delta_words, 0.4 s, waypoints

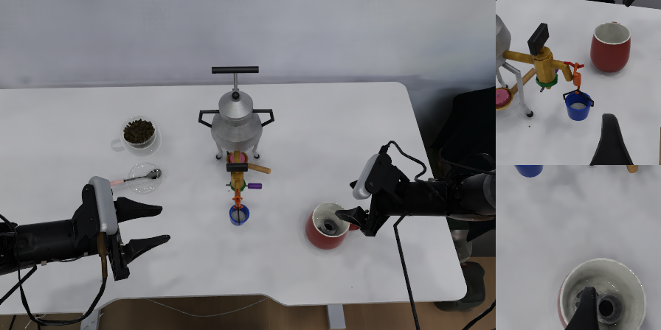R 205 680 304, -57 76 31, 49 1 87, 63. L -142 590 217, 85 42 31, 34 0 -94, 43. Camera 850, 1 87 49, 100 -1 0

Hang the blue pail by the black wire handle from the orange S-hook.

R right 3 tipright 1 open 1 L right 0 tipaway 0 open 1
